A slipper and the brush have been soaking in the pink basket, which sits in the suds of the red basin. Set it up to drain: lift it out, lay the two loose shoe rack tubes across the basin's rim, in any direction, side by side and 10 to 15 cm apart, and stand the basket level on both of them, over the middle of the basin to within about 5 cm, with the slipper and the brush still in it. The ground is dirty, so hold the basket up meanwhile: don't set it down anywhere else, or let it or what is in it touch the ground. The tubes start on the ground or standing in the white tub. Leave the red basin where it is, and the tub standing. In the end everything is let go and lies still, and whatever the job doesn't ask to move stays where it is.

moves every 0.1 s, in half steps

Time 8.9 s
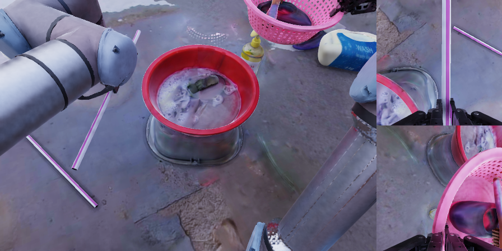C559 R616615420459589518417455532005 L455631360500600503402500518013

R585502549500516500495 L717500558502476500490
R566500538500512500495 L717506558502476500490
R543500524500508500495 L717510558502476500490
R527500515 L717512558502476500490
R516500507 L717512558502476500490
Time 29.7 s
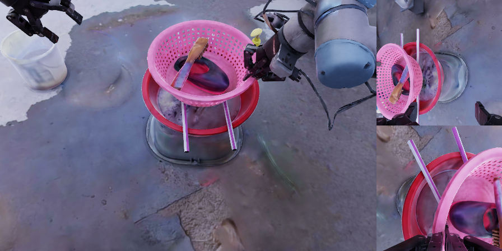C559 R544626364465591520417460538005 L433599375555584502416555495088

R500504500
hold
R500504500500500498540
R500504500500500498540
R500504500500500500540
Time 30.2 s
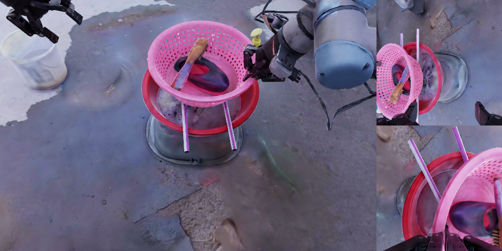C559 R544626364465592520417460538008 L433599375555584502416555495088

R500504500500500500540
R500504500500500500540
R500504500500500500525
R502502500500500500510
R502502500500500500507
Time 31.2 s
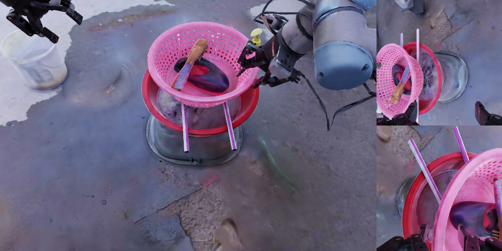C559 R544627364465592519417460538052 L433599375555584502416555495088

R520450490500500500536
R530426484500500500536
R548396473500500500527
R562374464500500500512
R570372460
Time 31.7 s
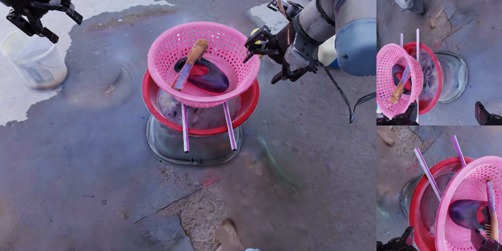C559 R549615362465592519417460538087 L433599375555584502416555495088

R571374458
R560398464
R549418470
R533446480
R520466488
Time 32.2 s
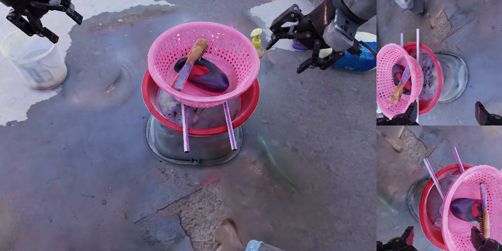C559 R557601357465592519417460538087 L433599375555584502416555495088

R511480494
R506490497
R502494500
R502496500
hold
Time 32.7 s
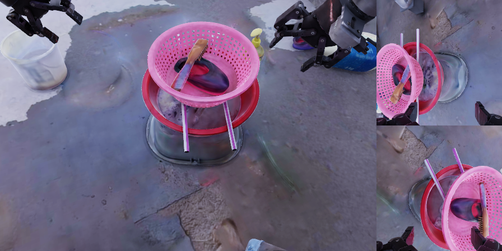C559 R558600356465592519417460538087 L433599375555584502416555495088

hold
hold
hold
hold
hold
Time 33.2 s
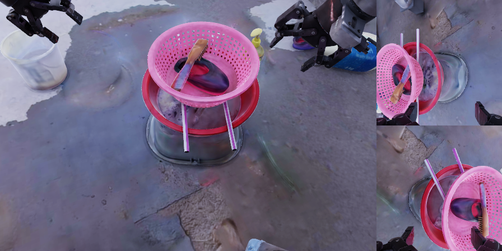C559 R559599356465592519417460538087 L433599375555584502416555495088

hold
hold
hold
hold
hold
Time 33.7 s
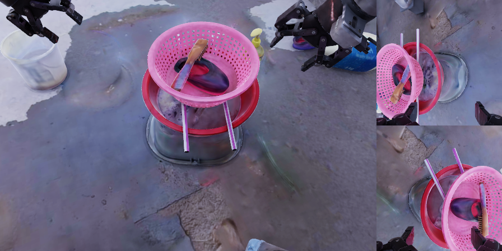C559 R559599356465592519417460538087 L433599375555584502416555495088

done
